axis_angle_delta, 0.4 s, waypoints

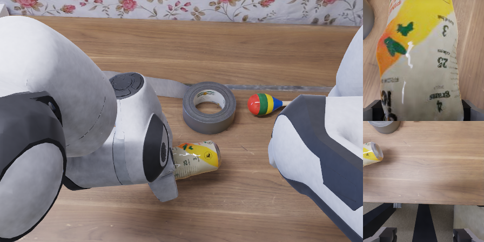R 348 -237 294, -3 -2 -100, 0 -100 2, 58. L 471 34 78, 3 -20 -98, -96 -28 3, 66. Camera 26 -19 863, 59 2 -81, 4 -100 0

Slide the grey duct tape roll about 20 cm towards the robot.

right position: 5.7 2.4 -3.5; rotation: 0.08 -0.08 -0.99 5.7; gripper: 5.8
left position: 0.1 0.1 7.4; rotation: -0.10 0.66 0.74 18.8; gripper: 6.0
